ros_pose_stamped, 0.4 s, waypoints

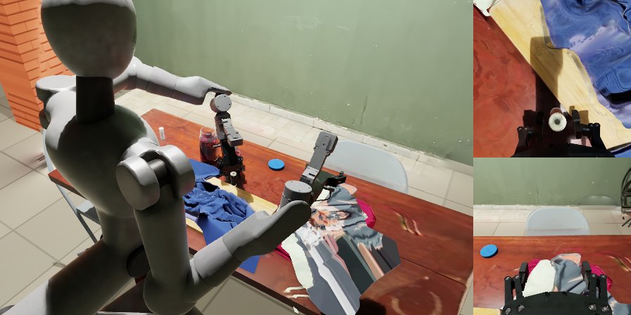R 461 -325 239, 92 26 -30, 27 -96 -1, 70. L 436 22 38, -22 -45 -87, -91 42 0, 37. Camera -295 -740 891, 57 57 -59, 71 -70 0
right_pose: {position: {x: 0.4607, y: -0.3254, z: 0.2389}, orientation: {x: -0.799, y: -0.107, z: -0.586, w: 0.084}}
right_gripper: {position: 0.0704}
left_pose: {position: {x: 0.4355, y: 0.0219, z: 0.0381}, orientation: {x: 0.519, y: -0.814, z: 0.138, w: 0.220}}
left_gripper: {position: 0.0371}

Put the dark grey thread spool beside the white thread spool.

left_pose: {position: {x: 0.4346, y: 0.0212, z: 0.0400}, orientation: {x: 0.518, y: -0.814, z: 0.139, w: 0.222}}
left_gripper: {position: 0.0000}
